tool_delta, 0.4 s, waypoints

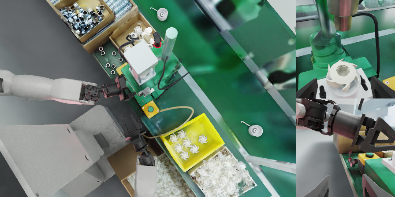R -102 1006 14, -43 -15 89, 90 1 44, 39. L -53 982 172, 92 31 25, 26 -1 -97, 67. Camera 1117, -1 99 11, 100 1 0

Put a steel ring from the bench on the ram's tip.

R500500500500500500501 L482456426512475498468
